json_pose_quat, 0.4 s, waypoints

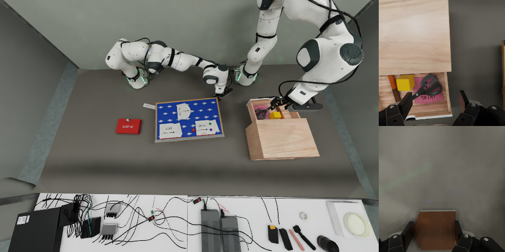R 197 259 8, 9 7 -99, 57 -82 0, 63. L 502 506 399, 0 0 -100, 0 -100 0, 73. Camera 833 38 1054, -33 -4 -94, 0 100 -4
{"right": {"position": [0.197, 0.259, 0.008], "rotation": [0.020, -0.952, -0.300, -0.055], "gripper": 0.063}, "left": {"position": [0.502, 0.506, 0.399], "rotation": [0.001, 1.000, -0.002, 0.001], "gripper": 0.073}}

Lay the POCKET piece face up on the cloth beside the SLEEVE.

{"right": {"position": [0.189, 0.249, 0.098], "rotation": [0.018, -0.953, -0.297, -0.054], "gripper": 0.024}, "left": {"gripper": 0.072}}
